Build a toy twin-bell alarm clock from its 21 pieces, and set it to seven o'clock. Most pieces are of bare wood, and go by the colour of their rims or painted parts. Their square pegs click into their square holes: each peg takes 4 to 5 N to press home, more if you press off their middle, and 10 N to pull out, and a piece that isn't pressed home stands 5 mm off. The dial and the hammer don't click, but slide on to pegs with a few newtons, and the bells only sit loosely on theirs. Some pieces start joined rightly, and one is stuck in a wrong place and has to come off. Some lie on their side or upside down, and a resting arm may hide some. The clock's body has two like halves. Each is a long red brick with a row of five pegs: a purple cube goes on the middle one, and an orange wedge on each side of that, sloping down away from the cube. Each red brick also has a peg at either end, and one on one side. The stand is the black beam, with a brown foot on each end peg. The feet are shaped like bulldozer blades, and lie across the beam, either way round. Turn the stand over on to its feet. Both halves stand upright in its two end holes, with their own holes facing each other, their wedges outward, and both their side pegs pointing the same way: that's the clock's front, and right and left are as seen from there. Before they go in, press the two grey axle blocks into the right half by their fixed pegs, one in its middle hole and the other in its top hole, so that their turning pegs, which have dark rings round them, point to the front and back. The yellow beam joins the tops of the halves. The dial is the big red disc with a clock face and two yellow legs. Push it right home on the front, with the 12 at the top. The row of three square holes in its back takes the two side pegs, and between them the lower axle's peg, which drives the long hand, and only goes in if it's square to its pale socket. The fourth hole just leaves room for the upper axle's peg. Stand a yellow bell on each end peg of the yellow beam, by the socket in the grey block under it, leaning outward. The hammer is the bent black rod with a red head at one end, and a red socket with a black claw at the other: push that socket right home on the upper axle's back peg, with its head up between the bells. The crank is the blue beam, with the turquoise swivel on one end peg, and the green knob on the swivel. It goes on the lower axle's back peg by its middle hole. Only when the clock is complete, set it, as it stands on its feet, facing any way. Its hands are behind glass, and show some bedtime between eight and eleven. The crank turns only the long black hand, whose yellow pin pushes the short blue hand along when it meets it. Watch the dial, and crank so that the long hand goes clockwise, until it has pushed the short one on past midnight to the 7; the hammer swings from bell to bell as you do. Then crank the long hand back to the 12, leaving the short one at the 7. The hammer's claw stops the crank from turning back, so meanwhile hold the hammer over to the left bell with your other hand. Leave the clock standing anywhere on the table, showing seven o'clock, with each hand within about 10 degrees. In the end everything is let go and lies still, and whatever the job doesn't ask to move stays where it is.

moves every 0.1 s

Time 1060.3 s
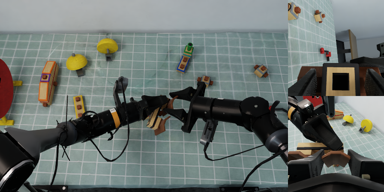C566 R521666320421550534538497593043 L518670323591515539521403487047

L499500503
L499500502
L499500503
L499500503
L499500503
L499500503
L498500503
L498500503
L499500502
L499500502
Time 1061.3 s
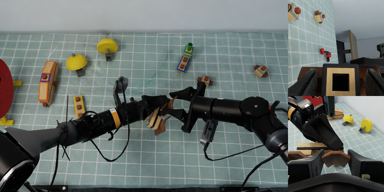C566 R521666320421550534538497593043 L518670323591515539522403487047

L499500502
L499500502
L499500502
hold
hold
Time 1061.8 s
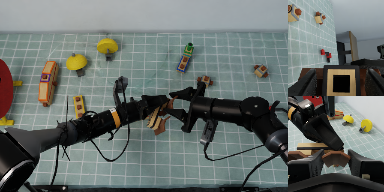C566 R521666320421550534538497593043 L518670323590515540522403487047

hold
L500500500501500500460
L499500500500500500460
L500500500500500500469
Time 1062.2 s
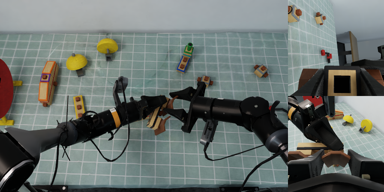C566 R521666320421550534538497593043 L518670323590515540522403487031

L500500500500500500470
L499500500500500500470
L500499500500500500470
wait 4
R500500500500500500514 L501502497502503502490
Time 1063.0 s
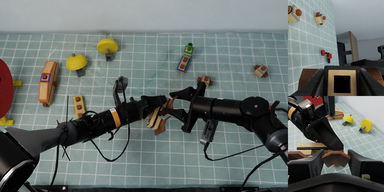C566 R521666320421550534538497593043 L518670323590515540522403487031

R500500500500500500512 L503504493504505504490
R506497497502499499510 L506508487508509508490
R512494494503498498500 L508511482512513512490
R517498489507494492500 L508516477517517516490
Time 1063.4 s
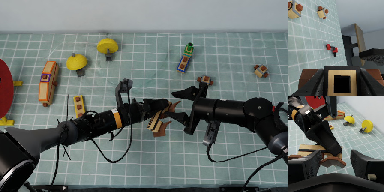C566 R523665317420551532535495594054 L519671321592519534528407477031

R520503488512491487500 L508522471520521519490
R522509490518488481500 L505528468523523522490
R524513493523485477500 L502532467524524523490
R527515499527484475500 L498535466525525524490
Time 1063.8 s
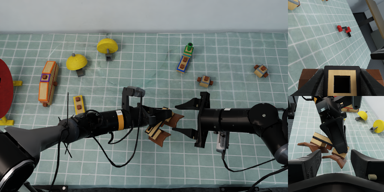C566 R527669309425561525514478597055 L521677315593531521538423449031

R528515504529483474500 L496537465526527524490
R525516500528480474500 L494533471525526521490
R523517497526478474500 L492529478524524519490
R522516496525476474500 L491527483525523518490
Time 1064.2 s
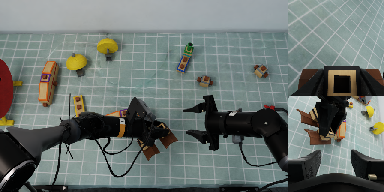C566 R535673308437572528483451586055 L519687306587549507535451420031

R522515498524476474500 L490526486525524517490
R521513500524475474500 L489526489525524516490
R521512501524475474500 L488526491525524516490
R521509503524474474500 L489525494523522514490
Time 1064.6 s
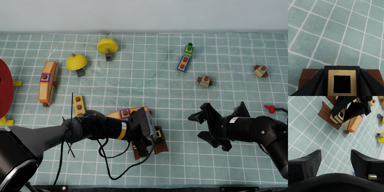C566 R542677306450581531447443563055 L516695303578563502518481403031

R521508505524473474500 L490524496520520512490
R520505507523473475500 L492524497515516509490
R519504508523472475500 L493523497512513507490
R518501509523472475500 L496519497507508504490
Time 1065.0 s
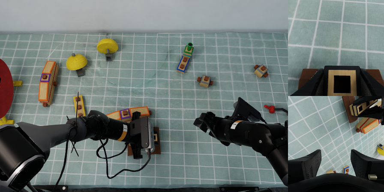C566 R548680306462586536418451530055 L514702302572570500501500400031

R517499510523472475500 L497514497503504502490
R516497511522472475500 L498509497
R514495512522471475500 L498506497
R511494512520474477500 L497505496
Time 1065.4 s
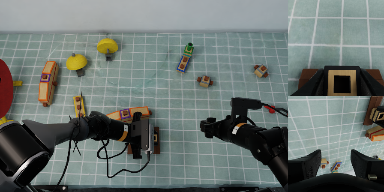C566 R553680308473586543404473495055 L514704303571570501498503400031

R509494512518476479500 L497504495
R506494511515481483500 L497504495
R504493510513483487500 L497503495
R502494509510488491500 L497504495
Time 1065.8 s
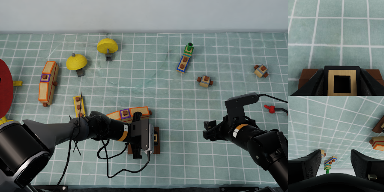C566 R556679309479584549404492472055 L514704303571570501499503400031

R500494507508490493500 L497504495
R500495507506494496500 L497504495
R499496506505496498500 L497504495
R498496505505497499500 L497504495
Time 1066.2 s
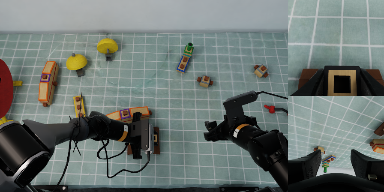C566 R556678310480584551406497467055 L514704303571570501499502400031

R498496505504498499500 L498503496
R498496505504498500500 L499502497
R498497505504499500500 L500500498
R498497505503499500500
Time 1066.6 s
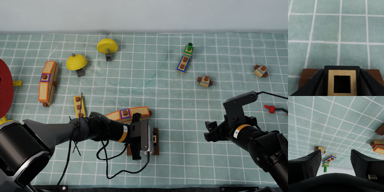C566 R556679310480584551406498467055 L513705302571570500499502400031

R497496505503499500500
R497496506503499500500
R497496505503499500500
R498496505503499500500
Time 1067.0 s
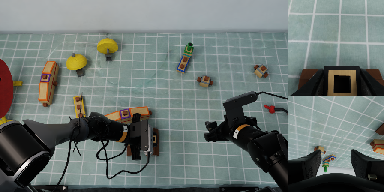C566 R556679310481584551406498467055 L513705302571571500499501400031

R498496506503498500500
R498496506503498500500
R497496505503498500500
R497496505503499501500
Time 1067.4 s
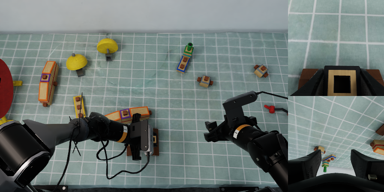C566 R556679310481584551406499466055 L513705302571571500499501400031

R497496505503499501500
R497496505503499501500
R497496505503499501500
R497496505503499501500
R497496505503499501500
R497496505503499501500
R497496505503499501500
R498497505
R499498504
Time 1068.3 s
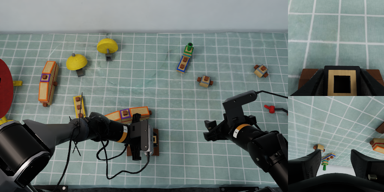C566 R556678310479582553406499466055 L513705302571570500499501400031

R499499502
hold
hold
R502498507499500498500 L500500500500500500525
R504497513498499497500 L500500500500500500525
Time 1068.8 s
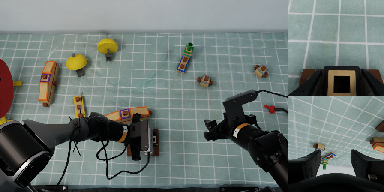C566 R556677312480582553406499466055 L513705302571570500499501400043

R509494525497498495500 L495494501501500500520
R514495533494497493500 L489489502
R522497545491495493500 L485479514505495499500
R530499554490493493500 L482472526509490498500
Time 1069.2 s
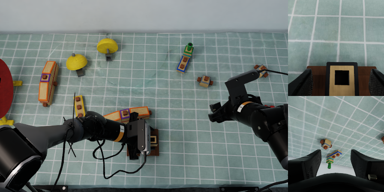C566 R562675324484586548407503463055 L511701303572569502500503400054

R538505557490490495500 L479463544515483497500
R543509557491489497500 L475459557519477497500
R548514553493488499500 L468456563520471498500
R551518549494489501500 L461455563519469499500
